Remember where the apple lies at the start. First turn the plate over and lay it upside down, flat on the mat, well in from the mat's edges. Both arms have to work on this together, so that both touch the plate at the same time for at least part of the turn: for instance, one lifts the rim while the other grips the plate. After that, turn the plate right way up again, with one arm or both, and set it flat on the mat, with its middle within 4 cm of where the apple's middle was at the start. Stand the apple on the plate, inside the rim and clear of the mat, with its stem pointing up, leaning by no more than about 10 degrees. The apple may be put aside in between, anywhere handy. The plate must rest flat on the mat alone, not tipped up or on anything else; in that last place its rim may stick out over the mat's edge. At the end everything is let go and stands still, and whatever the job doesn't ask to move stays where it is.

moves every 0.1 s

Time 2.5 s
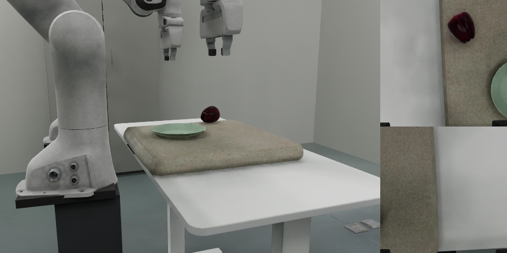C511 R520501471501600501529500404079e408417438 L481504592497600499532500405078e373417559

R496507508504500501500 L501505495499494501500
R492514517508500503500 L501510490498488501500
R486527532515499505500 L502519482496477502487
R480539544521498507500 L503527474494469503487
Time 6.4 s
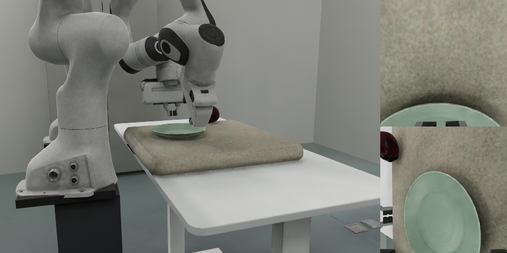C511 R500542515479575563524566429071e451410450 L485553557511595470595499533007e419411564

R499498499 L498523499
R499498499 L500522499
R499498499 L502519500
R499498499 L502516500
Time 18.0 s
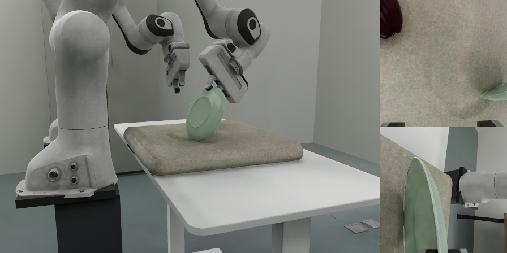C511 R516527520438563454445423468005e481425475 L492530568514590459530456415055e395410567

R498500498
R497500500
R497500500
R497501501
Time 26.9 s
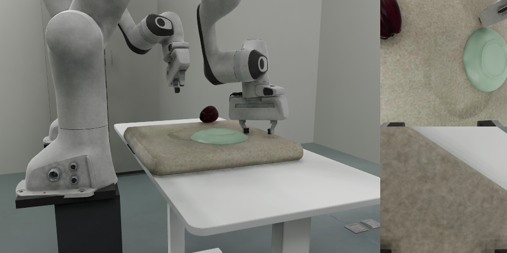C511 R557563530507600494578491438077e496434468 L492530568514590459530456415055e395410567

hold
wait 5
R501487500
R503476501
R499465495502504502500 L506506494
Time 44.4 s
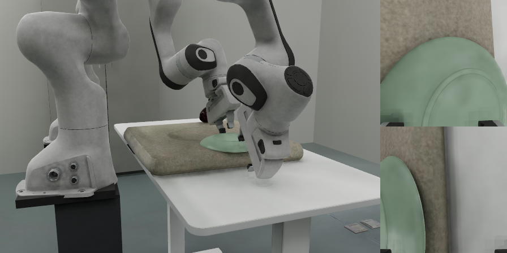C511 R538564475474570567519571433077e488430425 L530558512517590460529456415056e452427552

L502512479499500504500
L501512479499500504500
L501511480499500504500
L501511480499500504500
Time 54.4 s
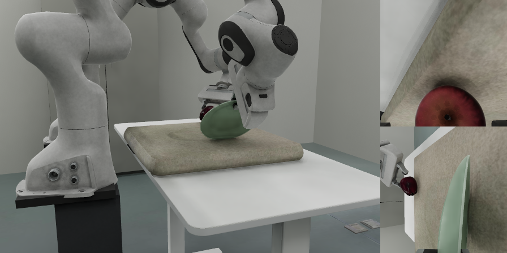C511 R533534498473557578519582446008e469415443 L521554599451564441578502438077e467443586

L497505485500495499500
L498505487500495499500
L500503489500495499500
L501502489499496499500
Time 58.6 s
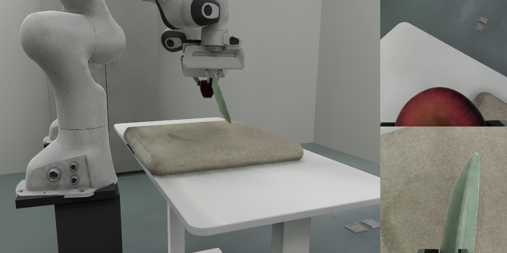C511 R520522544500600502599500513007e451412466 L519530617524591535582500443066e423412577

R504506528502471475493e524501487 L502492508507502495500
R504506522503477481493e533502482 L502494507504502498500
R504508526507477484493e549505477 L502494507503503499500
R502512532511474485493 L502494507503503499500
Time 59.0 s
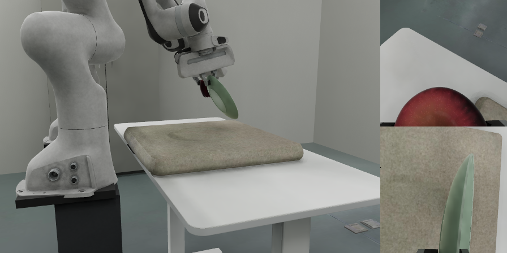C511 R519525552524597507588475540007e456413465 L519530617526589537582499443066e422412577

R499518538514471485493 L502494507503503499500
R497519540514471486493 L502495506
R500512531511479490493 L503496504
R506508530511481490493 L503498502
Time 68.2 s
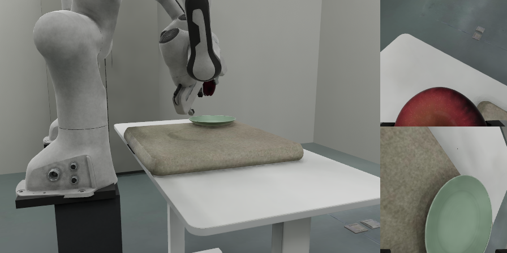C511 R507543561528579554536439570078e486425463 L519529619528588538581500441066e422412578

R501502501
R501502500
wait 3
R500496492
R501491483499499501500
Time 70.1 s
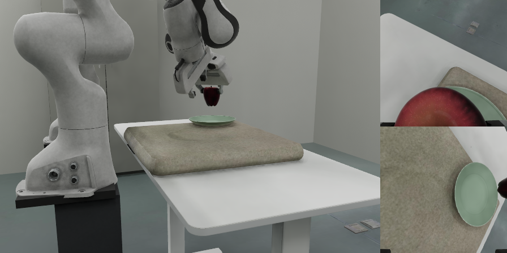C511 R508525533522585548540448575078e462413453 L522537591528588538581499442066e427413572

R503495477495500499500 L498525479
R503499487497500499500 L498527488
R501501493 L500527493
R501502496 L502526495
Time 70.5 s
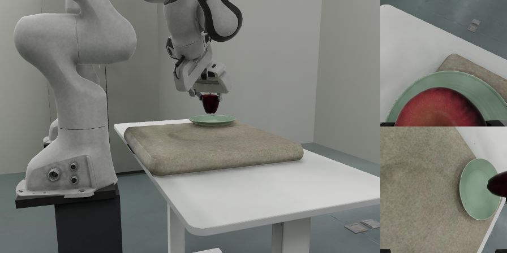C511 R509524529522586546541449576078e459412452 L520543587527588540582501442066e432415571

R501502497e494499506 L503521494
R502501497e494499506 L504518494
R502501497 L503515495
R503502495 L502514496
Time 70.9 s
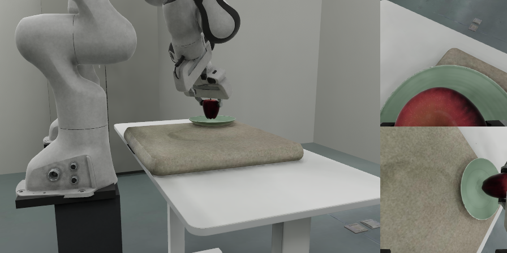C511 R509524528523586545540449577078e458412453 L521548587527587540582501443066e437416570

R501501499 L502511496498502500500
R500500503 L501511497497502500500
R499499504 L501511497497502500500
R499499502 L501510497497502499500
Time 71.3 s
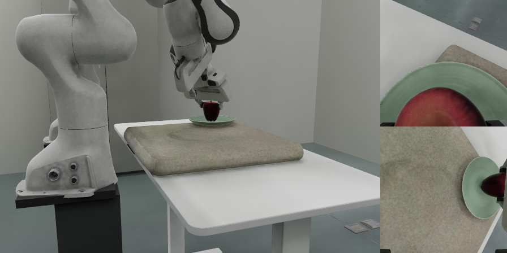C511 R509525528523587545540450577078e458412454 L521550587527588540582501443066e439417569

L501509497
L500509498
L500507498
L500506498
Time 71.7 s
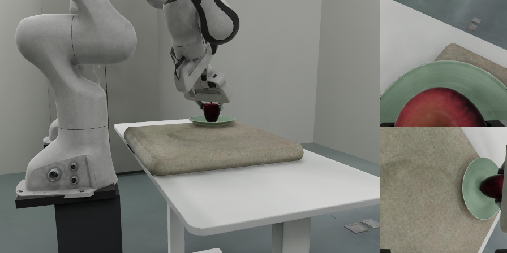C511 R509525528523587545540450577078e458412454 L521551586528587540582501442066e440418569

L500506498
L500506498
L499506498
L499506499
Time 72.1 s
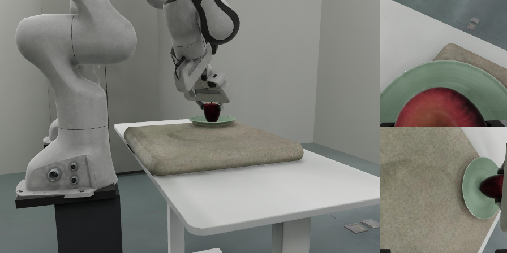C511 R509525528523587545540450577078e458412454 L522551586528587539581500442066e441418569

L498506499
L498505499
L498505499
L498505499
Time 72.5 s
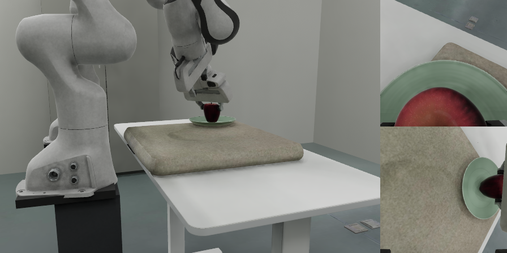C511 R509525528523587545540450577078e458412454 L522551586529588538581499441066e441418570

L498505499
L498505499
L498504499
L498504499
L498504499
L498504499
L498504499
L498504499500500501514
L498504499500500501513
L498504499501499501510
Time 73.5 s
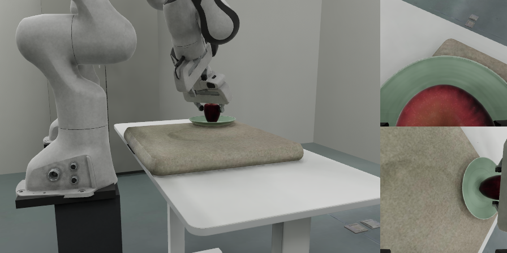C511 R509525528523587545540450577078e458412454 L521553586528589537581499441079e442419569

hold
L503494500
L504491501
L502492502
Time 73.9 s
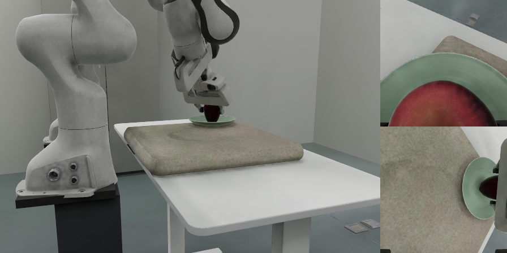C511 R509525528523587545540450577078e458412454 L522554586528589537581499441077e443419569

L500493502
L496487498
L493480495
L489467489
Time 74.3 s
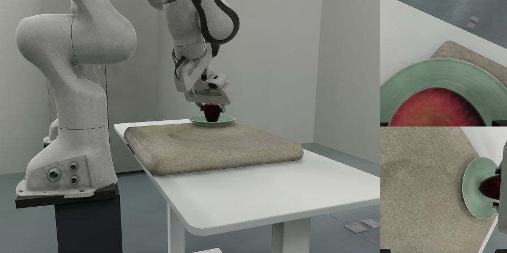C511 R509525528523587545540450577078e458412454 L523552585528588539582499442077e441418569

L483457485
L479449484
L476445484
L476444486
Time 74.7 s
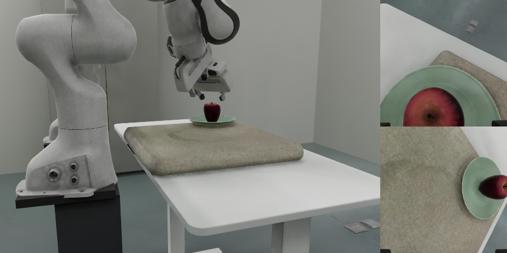C511 R509524528523587545540450577078e458412454 L521539581529587540582499443077e429414570

L476445487499502502500
L478453489499502502500
L480461490499502502500
L483477493499502502500
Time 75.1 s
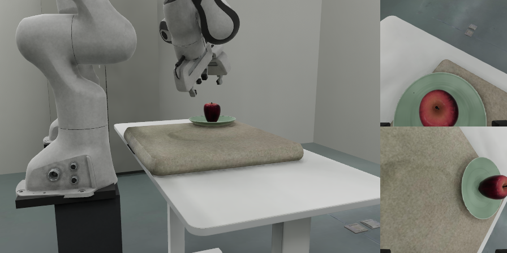C511 R509524528523586545540450577078e458412453 L518525579529587540582499443077e414410572

L486489495498502503500
L488498496498502503500
L490502497498502504500
L491502497499502503500
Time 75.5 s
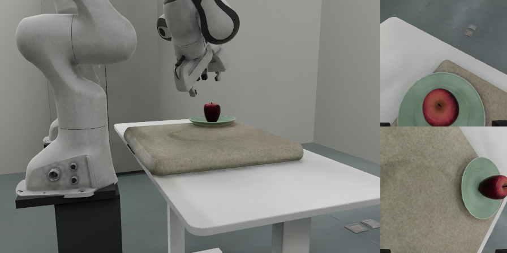C511 R509524528523586545540450577078e458412453 L517523578529587540582499443077e410410572

L492501497499502503500
L493500498499502502500
L495499499
L496497500
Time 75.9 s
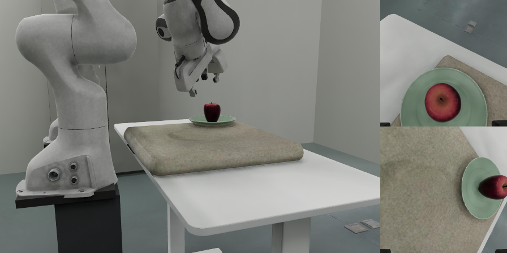C511 R509524528523586545540450577078e458412453 L516524577528588538581500441077e410410572

L498497501
L499498501
hold
hold
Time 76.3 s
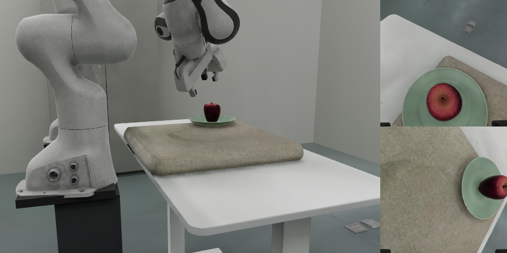C511 R509524528523586545540450577078e458412453 L515523578528588538581500441077e408410573

hold
hold
hold
hold
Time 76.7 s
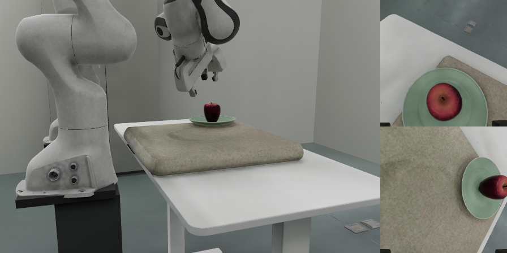C511 R509524528523586545540450577078e458412453 L515523578528588538581500441077e408410573

hold
hold
hold
hold
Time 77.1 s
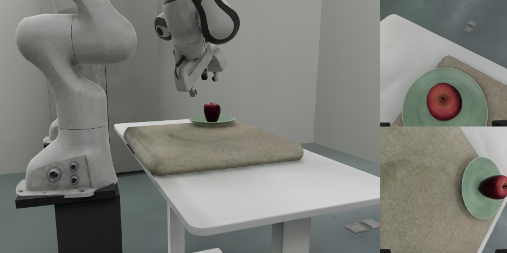C511 R509524528523586545540450577078e458412453 L515523578528588538581500441077e408410573

hold
hold
hold
hold
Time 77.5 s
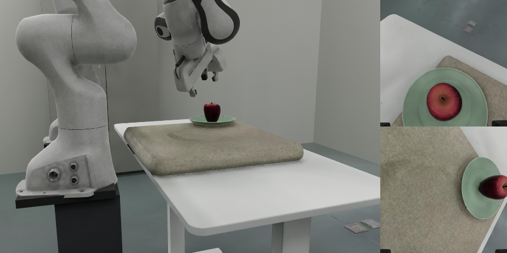C511 R509524528523586545540450577078e458412453 L515523578528588538581500441077e408410573

done
